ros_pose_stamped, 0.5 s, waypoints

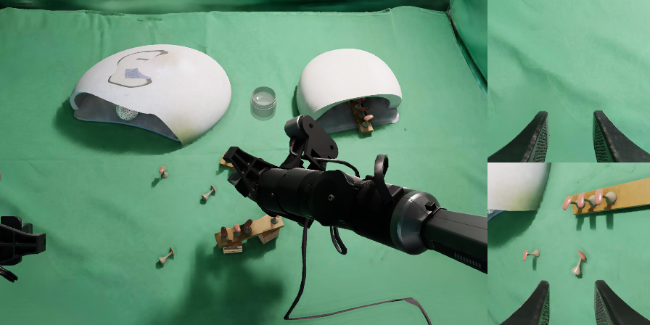R 304 -16 96, 48 50 -72, -31 -67 -67, 29. L 209 282 153, 50 0 -86, -2 -100 0, 30. Camera -1 -13 681, 50 0 -86, -1 -100 0
right_pose: {position: {x: 0.3042, y: -0.0163, z: 0.0956}, orientation: {x: -0.896, y: 0.238, z: -0.180, w: 0.329}}
right_gripper: {position: 0.0294}
left_pose: {position: {x: 0.2085, y: 0.2823, z: 0.1532}, orientation: {x: 0.965, y: -0.009, z: 0.261, w: 0.000}}
left_gripper: {position: 0.0302}

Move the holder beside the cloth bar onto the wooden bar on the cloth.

right_pose: {position: {x: 0.3284, y: 0.0148, z: 0.0816}, orientation: {x: -0.919, y: 0.336, z: 0.042, w: 0.201}}
right_gripper: {position: 0.0298}
left_gripper: {position: 0.0298}
